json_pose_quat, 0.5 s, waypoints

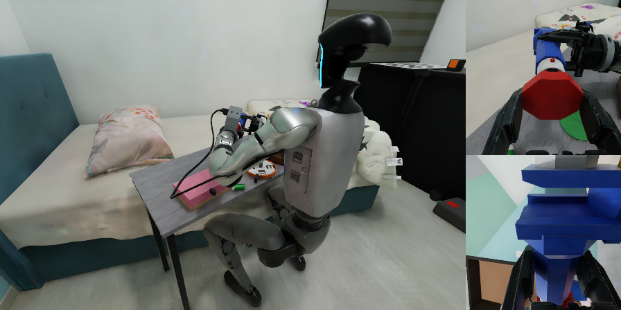R 432 -40 243, 72 66 23, 11 22 -97, 40. L 357 33 244, 67 -73 -13, -74 -64 -21, 58. Camera -272 501 563, 70 -51 -49, -59 -81 0
{"right": {"position": [0.432, -0.040, 0.243], "rotation": [0.731, -0.557, 0.273, -0.284], "gripper": 0.040}, "left": {"position": [0.357, 0.033, 0.244], "rotation": [0.201, 0.653, -0.371, 0.629], "gripper": 0.058}}

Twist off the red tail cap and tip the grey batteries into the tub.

{"right": {"position": [0.432, -0.040, 0.242], "rotation": [0.728, -0.559, 0.278, -0.284], "gripper": 0.000}, "left": {"position": [0.350, 0.038, 0.248], "rotation": [0.209, 0.650, -0.368, 0.632], "gripper": 0.017}}
